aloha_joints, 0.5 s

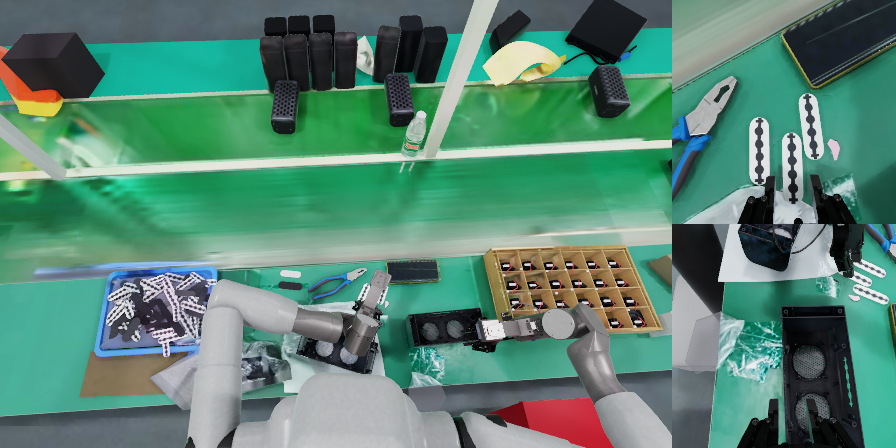R joints 60 112 -84 -112 34 -17 68, 215 -353 133, 1 58 -81, 100 2 3, 25. L joints -76 4 111 -103 -128 4 69, 337 -105 27, 44 -24 -86, -47 -88 0, 32. Camera 79 15 1177, 43 -2 -90, -5 -100 0
[-1.332, 0.068, 1.936, -1.798, -2.239, 0.063, 1.196, 0.46, 1.040, 1.953, -1.458, -1.961, 0.589, -0.305, 1.179, 0.35]

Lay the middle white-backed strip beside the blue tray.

[-1.307, 0.056, 1.959, -1.766, -2.216, 0.055, 1.177, 0.18, 1.040, 1.953, -1.458, -1.961, 0.589, -0.305, 1.179, 0.37]
